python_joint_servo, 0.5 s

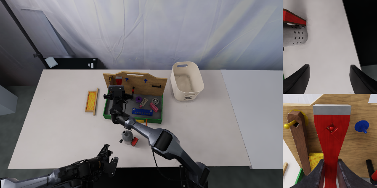R joints 56 135 -114 -68 51 92, 463 102 190, 90 2 -43, 1 -100 -3, 18. L joints -71 51 -22 12 47 32, 85 150 117, 26 -27 -93, -89 30 -34, 61. Camera -7 -1 988, 48 -3 -88, -2 -100 2
right.servo_j([0.986, 2.364, -1.990, -1.192, 0.897, 1.602])
right.gripper.move(0.018)
left.servo_j([-1.244, 0.897, -0.388, 0.206, 0.825, 0.566])
left.gripper.move(0.061)

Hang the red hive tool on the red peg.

right.servo_j([0.971, 2.379, -2.012, -1.179, 0.879, 1.583])
right.gripper.move(0.000)
left.gripper.move(0.062)
